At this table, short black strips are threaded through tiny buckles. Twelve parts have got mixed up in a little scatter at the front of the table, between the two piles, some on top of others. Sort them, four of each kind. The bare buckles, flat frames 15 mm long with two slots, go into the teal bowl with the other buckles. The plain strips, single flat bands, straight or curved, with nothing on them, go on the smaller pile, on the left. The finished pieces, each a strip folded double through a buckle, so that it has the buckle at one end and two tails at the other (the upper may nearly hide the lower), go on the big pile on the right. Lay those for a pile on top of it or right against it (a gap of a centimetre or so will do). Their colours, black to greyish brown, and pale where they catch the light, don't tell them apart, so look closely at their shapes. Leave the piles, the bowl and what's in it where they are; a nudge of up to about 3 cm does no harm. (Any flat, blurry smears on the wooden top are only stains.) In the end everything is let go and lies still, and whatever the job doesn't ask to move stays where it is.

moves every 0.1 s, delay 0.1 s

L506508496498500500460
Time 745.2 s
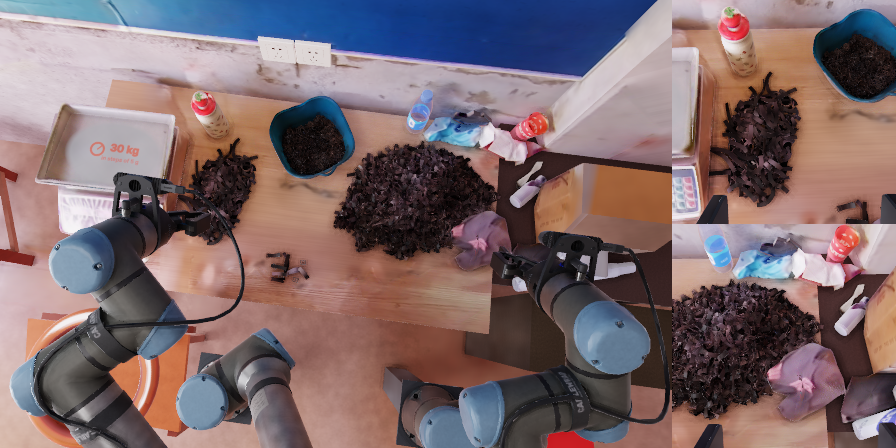C578 R587709279506587548599500487087 L426710301509588546599498485087

L512517492497500501460
L525538483492500501460
L533552477490499502460
L538563473487499502467
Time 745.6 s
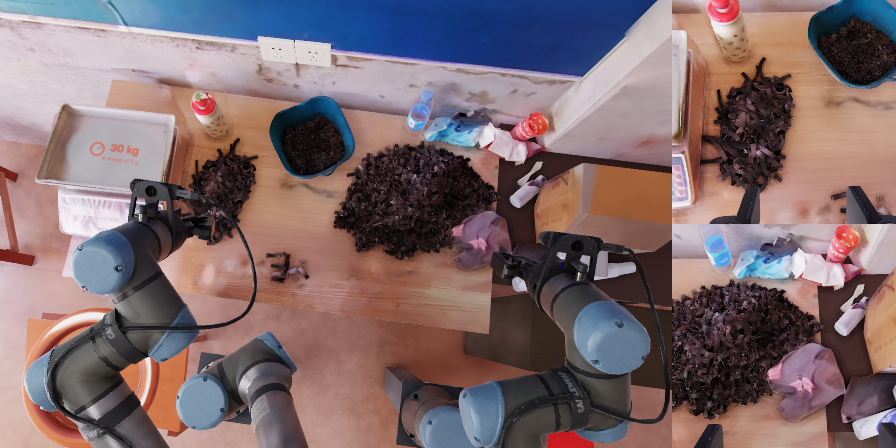C578 R587709279506587548599500487087 L431719297508591541599498485050

L537564474488499503474
L535565476488500503488
L535567476488500502500
L533567477488500502500
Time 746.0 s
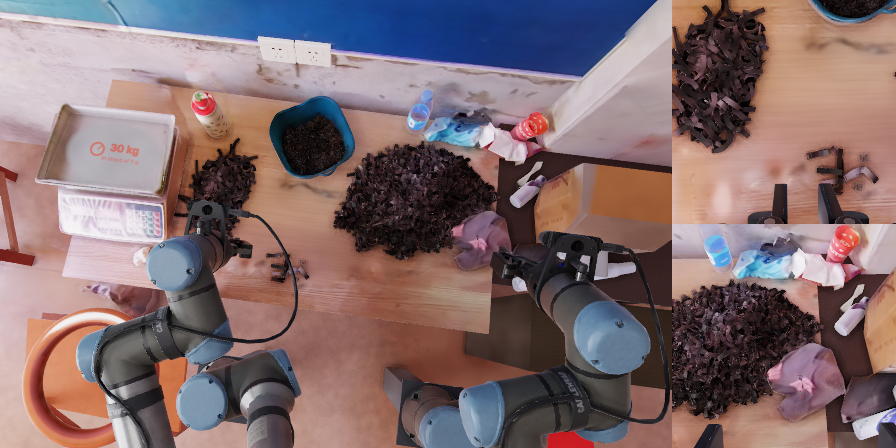C578 R587709279506587548599500487087 L445742288505596527599499486021

L532568477487499502500
L530569479487499503500
L530570479487499502500
L527564481489500502500
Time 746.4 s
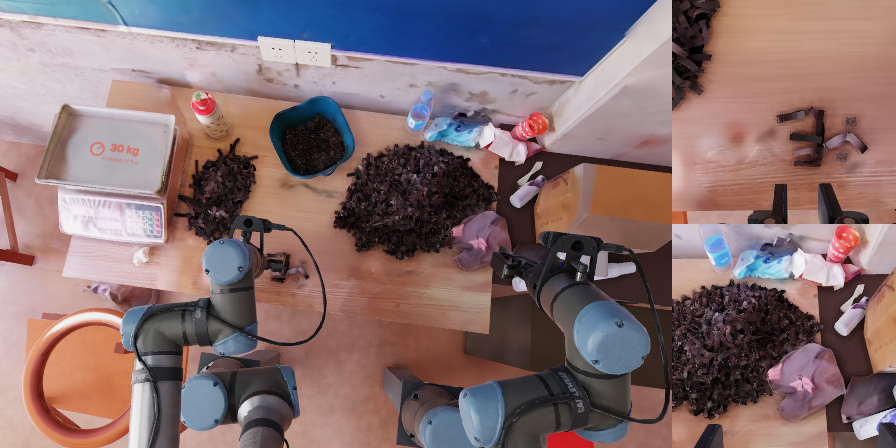C578 R587709279506587548599500487087 L456766280502599511599500487021

L524558483490500502500
L516540488494500501500
L511528492497500501500
L504511497
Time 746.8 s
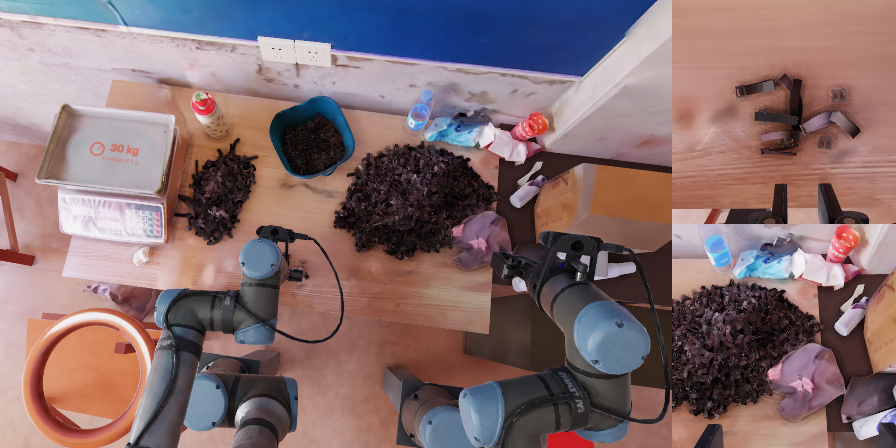C578 R587709279506587548599500487087 L464785275500600500599500487021

L502506499
L500500500
hold
L498500503499507500500
L495501507499514500500
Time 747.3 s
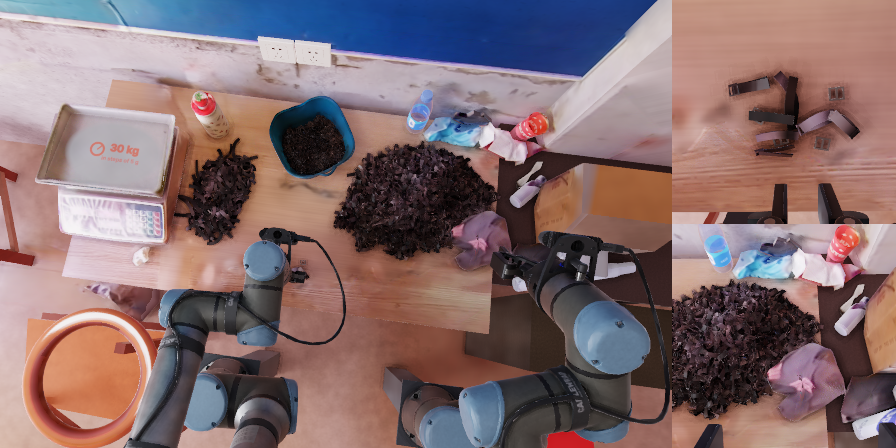C578 R587709279506587548599500487087 L465787274500600500599500486021

L489504516500531500500
L485507522500543499500
L483512526500552500500
L484515525500552500500
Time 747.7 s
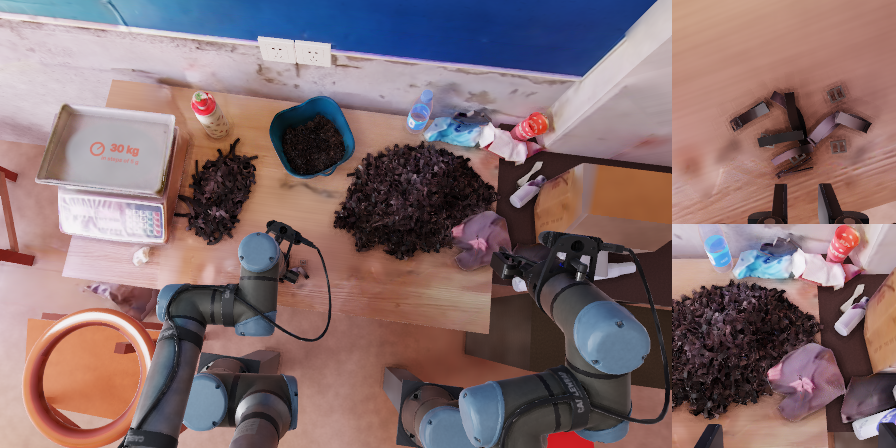C578 R587709279506587548599500487087 L461789280500600500586500449021

L485519523501551500500
L485521520500551500500
L488522517499547500500
L490520515499542500500
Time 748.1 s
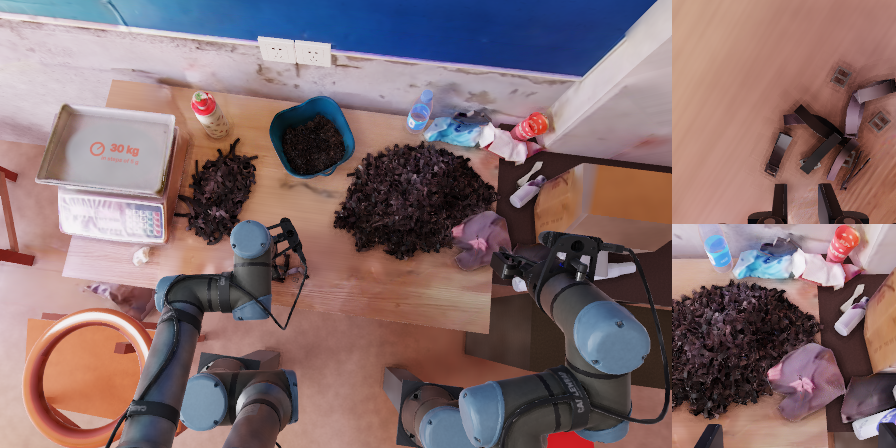C578 R587709279506587548599500487087 L455795288500600500538500407021

L493515510500527500500
L495510506500515500500
L498505502500504500500
L499502501
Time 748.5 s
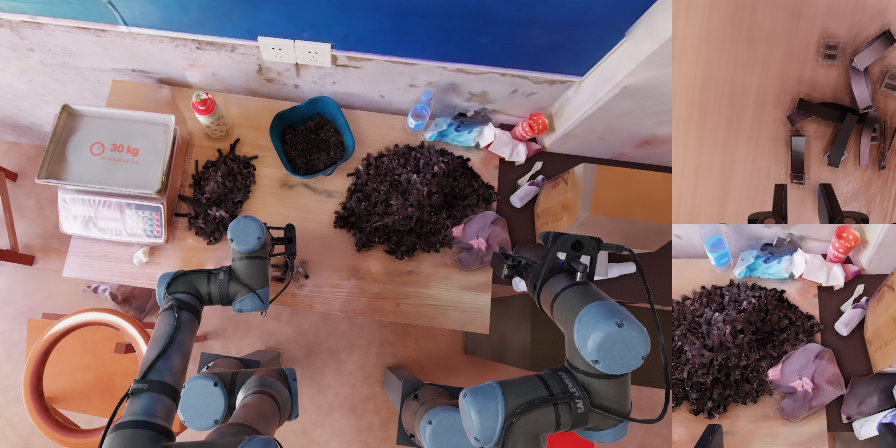C578 R587709279506587548599500487087 L453800291500600500506500400021

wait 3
L500505501
L500511501
L500518501
L500521499
